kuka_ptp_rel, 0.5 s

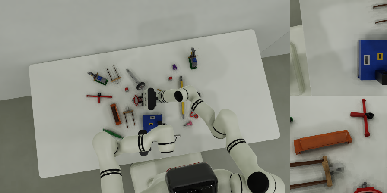R joints 69 121 -117 -21 87 42 -74, 430 62 16, 19 56 -80, 97 -23 7, 18. L joints -75 -109 126 100 -64 -103 -177, 229 0 164, 7 -7 -100, 97 -21 8, 60. Camera 222 81 1385, 16 -3 -99, -25 -97 -1

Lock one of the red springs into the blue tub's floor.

R: PTP_REL {A1 0.45, A2 -0.61, A3 -5.19, A4 0.08, A5 5.14, A6 -1.30, A7 0.53}
R: GRIP(0.0)
